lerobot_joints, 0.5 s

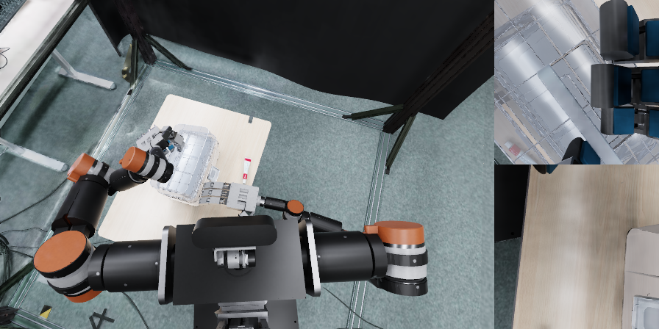R joints 108 -96 21 75 -49 10 -116, 207 50 83, -4 14 -99, -73 -68 -7, 139, tips -101 -33 150, -163 -200 127, -132 -216 127, -103 -233 125. L joints -151 -85 -39 113 10 -131 108, 446 252 226, -25 -40 -88, 37 80 -47, 0, tips -101 72 131, -86 94 120, -47 85 85, -23 101 74. Camera -9 -26 1222, 35 -1 -94, -4 -100 -1
{"right_j1.pos": 108.4, "right_j2.pos": -96.4, "right_j3.pos": 21.0, "right_j4.pos": 74.8, "right_j5.pos": -49.1, "right_j6.pos": 10.0, "right_j7.pos": -116.2, "right_grip.pos": 98, "right_thumb_x.pos": -101.0, "right_thumb_y.pos": -33.3, "right_thumb_z.pos": 149.5, "right_index_x.pos": -163.2, "right_index_y.pos": -199.7, "right_index_z.pos": 127.4, "right_middle_x.pos": -132.4, "right_middle_y.pos": -215.7, "right_middle_z.pos": 127.1, "right_ring_x.pos": -103.0, "right_ring_y.pos": -233.5, "right_ring_z.pos": 125.1, "left_j1.pos": -151.3, "left_j2.pos": -84.5, "left_j3.pos": -38.5, "left_j4.pos": 113.1, "left_j5.pos": 9.9, "left_j6.pos": -131.5, "left_j7.pos": 108.2, "left_grip.pos": 0, "left_thumb_x.pos": -101.0, "left_thumb_y.pos": 72.2, "left_thumb_z.pos": 131.3, "left_index_x.pos": -85.7, "left_index_y.pos": 93.5, "left_index_z.pos": 120.1, "left_middle_x.pos": -47.4, "left_middle_y.pos": 85.5, "left_middle_z.pos": 85.5, "left_ring_x.pos": -23.2, "left_ring_y.pos": 100.5, "left_ring_z.pos": 74.1}

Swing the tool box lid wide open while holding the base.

{"right_j1.pos": 110.7, "right_j2.pos": -95.6, "right_j3.pos": 18.7, "right_j4.pos": 77.0, "right_j5.pos": -49.2, "right_j6.pos": 7.2, "right_j7.pos": -113.1, "right_grip.pos": 100, "right_thumb_x.pos": -100.6, "right_thumb_y.pos": -33.2, "right_thumb_z.pos": 149.6, "right_index_x.pos": -162.7, "right_index_y.pos": -199.0, "right_index_z.pos": 127.9, "right_middle_x.pos": -132.1, "right_middle_y.pos": -215.3, "right_middle_z.pos": 127.4, "right_ring_x.pos": -102.9, "right_ring_y.pos": -233.3, "right_ring_z.pos": 125.2, "left_j1.pos": -153.7, "left_j2.pos": -80.9, "left_j3.pos": -38.4, "left_j4.pos": 113.2, "left_j5.pos": 2.4, "left_j6.pos": -130.2, "left_j7.pos": 102.9, "left_grip.pos": 0, "left_thumb_x.pos": -101.1, "left_thumb_y.pos": 73.0, "left_thumb_z.pos": 130.6, "left_index_x.pos": -85.5, "left_index_y.pos": 93.2, "left_index_z.pos": 119.7, "left_middle_x.pos": -47.4, "left_middle_y.pos": 85.4, "left_middle_z.pos": 85.4, "left_ring_x.pos": -23.3, "left_ring_y.pos": 100.6, "left_ring_z.pos": 74.3}
